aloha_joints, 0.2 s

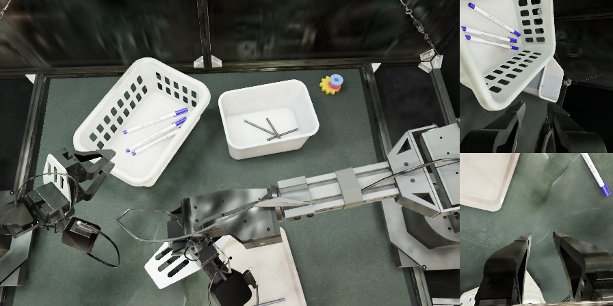R joints 7 27 -16 4 71 -122, -68 36 138, -10 12 -99, -59 79 16, 25. L joints -14 -29 60 79 49 -16, 97 172 198, 57 -66 -49, 32 -38 87, 24. Camera -154 -27 796, 40 -2 -92, -5 -100 1
[-0.252, -0.498, 1.048, 1.386, 0.852, -0.284, 0.47, 0.121, 0.464, -0.275, 0.077, 1.244, -2.123, 0.50]

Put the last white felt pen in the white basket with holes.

[-0.252, -0.498, 1.048, 1.386, 0.852, -0.284, 0.48, 0.196, 0.586, -0.383, 0.073, 1.314, -2.242, 0.50]
